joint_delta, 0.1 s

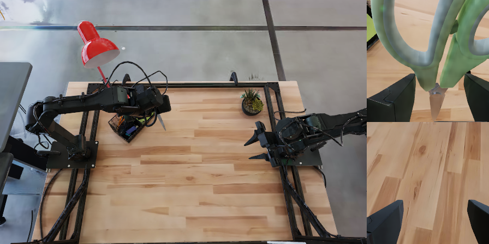R joints 10 30 34 -43 -1 -1, -41 -244 179, -16 75 -65, 98 20 0, 50. L joints 11 86 79 -57 -19 -82, 126 122 209, 41 -33 -85, 5 -92 39, 36. Camera -305 23 1026, 42 -2 -91, -2 -100 1

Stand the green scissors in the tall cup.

R500500500500500500499 L510389421467417645464
